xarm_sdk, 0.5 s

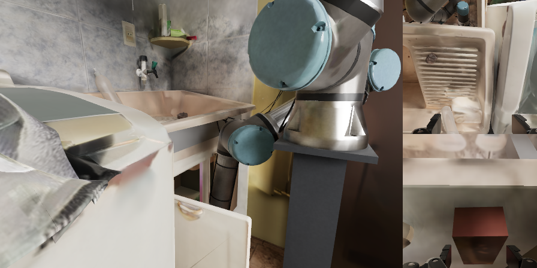R 505 220 32, 79 1 -62, -1 100 0, 70. L 374 270 964, 45 0 -89, -1 100 0, 88. Camera -3 688 660, 53 -82 -20, -84 -54 0
right.set_servo_cartesian([504.6, 219.8, 31.9, 180.0, 51.8, -179.4])
right.set_gripper_position(679)
left.set_servo_cartesian([374.1, 269.8, 963.8, -180.0, 26.9, -179.3])
left.set_gripper_position(850)

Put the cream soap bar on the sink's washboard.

right.set_servo_cartesian([506.3, 200.2, 51.3, 178.2, 56.5, -186.6])
right.set_gripper_position(681)
